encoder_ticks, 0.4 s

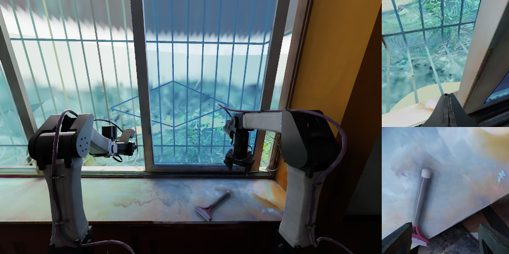R joints 14 97 83 -72 6 48, 318 -220 161, 10 -8 -99, -57 -82 1, 59. L joints 9 103 61 17 27 10, 510 288 182, 87 -32 -37, -33 -94 4, 0. Camera -254 5 552, 95 -3 -31, -2 -100 2
2203,3147,2998,1227,2115,2594,59,2155,3218,2741,2243,2354,2158,0

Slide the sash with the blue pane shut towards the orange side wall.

2235,3247,3031,1248,2069,2767,58,2068,3268,2789,2344,2305,2116,0
